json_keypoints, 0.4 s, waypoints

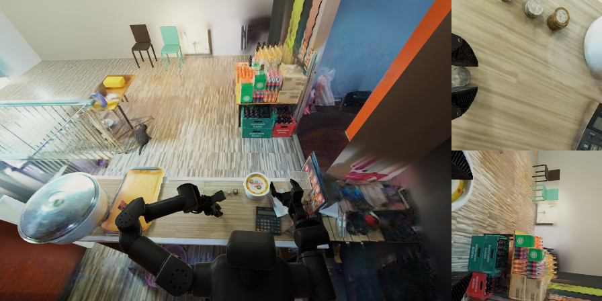R 478 -222 219, 96 14 -25, 15 -99 1, 105. L 366 134 34, 14 -40 -91, -94 -34 1, 25. Camera -42 60 1149, 62 3 -78, 1 -100 -3
{"right": {"points": [362.8, -239.3, 249.3, 468.3, -160.4, 218.6, 487.0, -284.1, 219.9]}, "left": {"points": [349.3, 182.6, 142.5, 344.3, 126.7, 34.0, 386.8, 142.1, 33.5]}}

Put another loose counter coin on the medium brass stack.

{"left": {"points": [439.0, 142.6, 163.7, 437.1, 87.4, 55.2, 475.8, 101.4, 55.1]}}
